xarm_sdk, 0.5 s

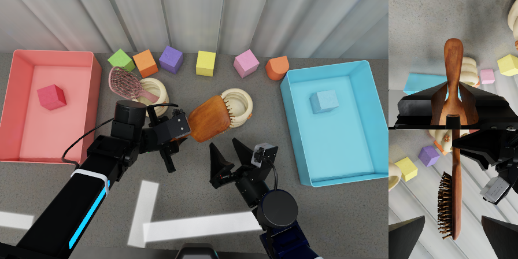R 400 -53 236, 84 50 -21, -26 72 64, 76. L 438 52 150, 24 -63 -74, 93 36 0, 20. Camera 308 6 855, 20 2 -98, 2 -100 -2
right.set_servo_cartesian([400.1, -52.8, 235.6, 108.4, 47.3, 134.2])
right.set_gripper_position(767)
left.set_servo_cartesian([438.1, 52.0, 149.8, -179.9, 42.7, 111.0])
left.set_gripper_position(205)

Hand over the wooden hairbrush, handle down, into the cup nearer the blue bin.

right.set_servo_cartesian([403.3, -51.1, 233.8, 108.5, 47.2, 134.2])
right.set_gripper_position(775)
left.set_servo_cartesian([438.9, 50.1, 151.4, -180.1, 43.1, 110.8])
left.set_gripper_position(0)
